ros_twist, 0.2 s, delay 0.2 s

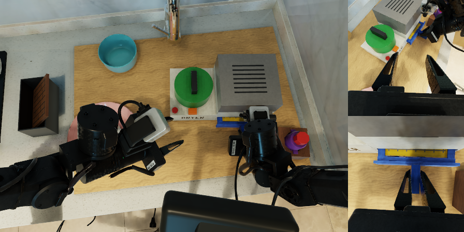R 384 -121 50, 62 8 -78, 13 -99 0, 14. L 328 64 200, 52 -70 -49, -80 -59 0, 45. Camera 208 44 702, 30 4 -95, 13 -99 0

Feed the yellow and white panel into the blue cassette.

right_twist: {linear: {x: 0.032, y: 0.004, z: 0.000}, angular: {x: 0.00, y: 0.00, z: 0.00}}
right_gripper: {position: 0.000}
left_twist: {linear: {x: 0.000, y: 0.000, z: 0.000}, angular: {x: 0.00, y: 0.00, z: 0.00}}
left_gripper: {position: 0.045}
